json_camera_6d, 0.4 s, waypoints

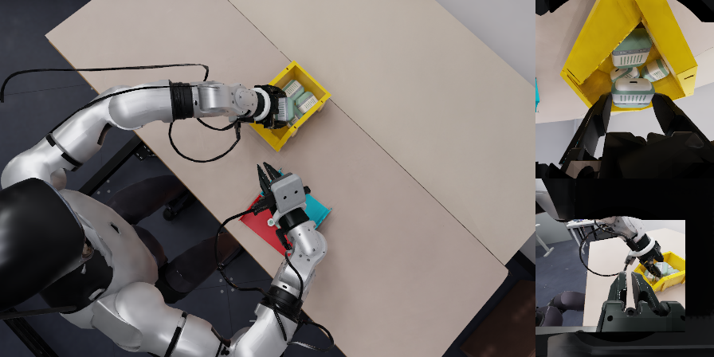R -7 -18 685, -46 -79 40, 89 -42 19, 8. L 35 -151 805, 58 -5 81, -4 -100 -4, 53. Camera 838, -1 -17 -99
{"right": {"position": [-0.007, -0.018, 0.685], "rotation": [-0.020, -0.436, -0.900, 0.887, -0.423, 0.185], "gripper": 0.008}, "left": {"position": [0.035, -0.151, 0.805], "rotation": [-0.812, 0.010, 0.583, -0.038, -0.999, -0.037], "gripper": 0.053}}

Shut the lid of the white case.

{"right": {"position": [-0.008, -0.018, 0.685], "rotation": [-0.022, -0.437, -0.899, 0.885, -0.427, 0.186], "gripper": 0.007}, "left": {"position": [0.033, -0.148, 0.819], "rotation": [-0.817, 0.005, 0.577, -0.035, -0.999, -0.041], "gripper": 0.012}}
